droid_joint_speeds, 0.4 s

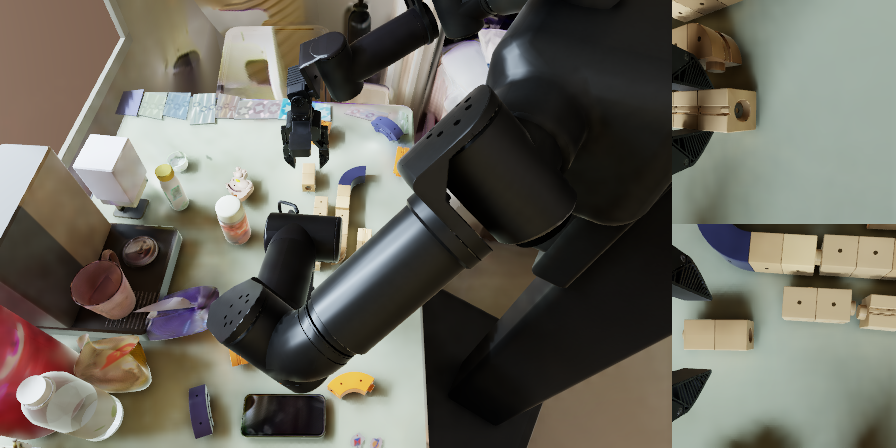R joints -56 -19 84 -70 25 22 71, 453 -62 75, -1 0 -100, 85 53 -1, 61. L joints -40 51 -83 -107 -135 -40 -1, 317 113 30, 21 -41 -89, 89 46 0, 33. Camera -10 539 986, 28 -45 -85, -85 -53 0

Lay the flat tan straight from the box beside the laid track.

[0.00, 0.00, 0.00, 0.00, 0.00, 0.00, 0.00, 0.40, 0.00, -0.01, 0.00, 0.01, 0.01, -0.01, 0.00, 0.55]
